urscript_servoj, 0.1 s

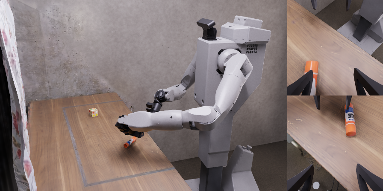R joints -17 -30 46 118 -41 -54 -12, 490 58 80, 53 56 -64, 73 -68 0, 64. L joints 54 39 -63 -67 23 -18 99, 582 164 77, -52 -56 -65, -74 68 0, 60. Torso joints -252. Base. Camera 887 1661 875, -21 -92 -34, -98 22 0
servoj([-0.2880, -0.5258, 0.8116, 2.0531, -0.7081, -0.9394, -0.2036]) # right
rq_move(75) # right
servoj([0.9426, 0.6822, -1.0947, -1.1779, 0.4049, -0.3201, 1.7360]) # left
rq_move(86) # left
set_torso([-0.252])
set_base([0.000, 0.000, 0.0000])

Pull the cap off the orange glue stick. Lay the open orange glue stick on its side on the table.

set_base([0.009, 0.005, -0.0024])
